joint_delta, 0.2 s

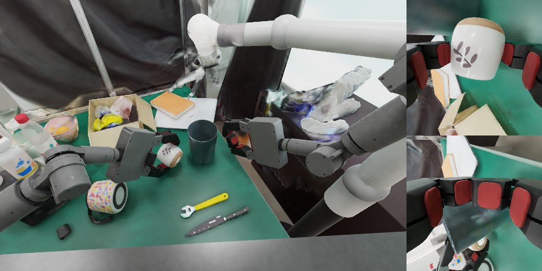R joints 5 93 -71 -87 -26 41 -98, 720 -137 106, 64 55 -54, -49 -25 -83, 0. L joints -109 -74 147 -113 -9 69 61, 649 109 79, 52 -44 -73, -58 44 -68, 78. Torso joints 579. Base. Head -3 48. Camera 135 -5 766, 67 -4 -74, -5 -100 0

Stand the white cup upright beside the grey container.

L573520540475636429532488 B500500500
